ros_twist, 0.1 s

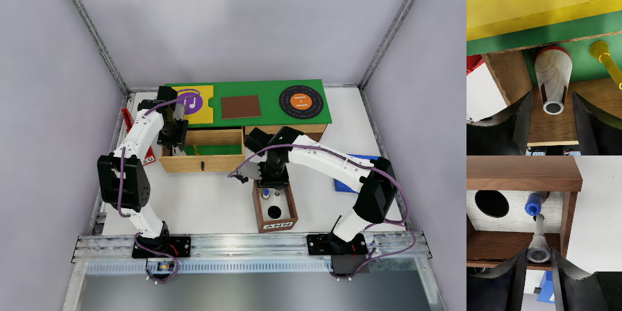R 173 -99 139, -8 10 -99, 99 9 -7, 27. L 337 264 133, 26 -2 -97, -15 -99 -2, 45. Camera -178 35 956, 50 1 -87, -1 -100 -2

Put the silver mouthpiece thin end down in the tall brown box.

right_twist: {linear: {x: -0.004, y: -0.004, z: -0.019}, angular: {x: 0.05, y: -0.04, z: 0.00}}
right_gripper: {position: 0.000}
left_twist: {linear: {x: 0.000, y: 0.000, z: 0.000}, angular: {x: 0.00, y: 0.00, z: 0.00}}
left_gripper: {position: 0.046}
